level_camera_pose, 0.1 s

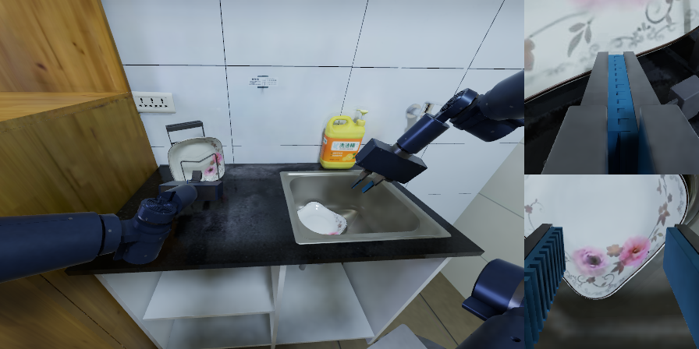R 333 347 490, -30 92 26, 93 34 -12, 36. L -199 366 533, 0 41 91, 100 0 1, 0. Base. Head -23 32. Camera 572, 1 52 85, 100 -1 0
R583587373470592526593534488036 L450592383500541591600500501000 B500500500 E500500

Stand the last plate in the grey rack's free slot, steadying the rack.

R583591375469591528593535490036 E501500
